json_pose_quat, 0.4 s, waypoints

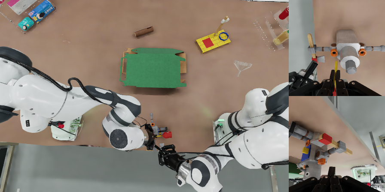R -170 -59 137, 46 67 -59, -82 57 0, 0. L -113 -38 178, 7 -42 -90, 99 14 1, 6. Camera -145 23 1114, 26 0 -96, 5 -100 1
{"right": {"position": [-0.170, -0.059, 0.137], "rotation": [0.403, -0.414, 0.789, 0.210], "gripper": 0.000}, "left": {"position": [-0.113, -0.038, 0.178], "rotation": [0.170, 0.640, 0.737, -0.138], "gripper": 0.006}}

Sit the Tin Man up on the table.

{"left": {"position": [-0.117, -0.046, 0.165], "rotation": [0.167, 0.641, 0.734, -0.152], "gripper": 0.000}}
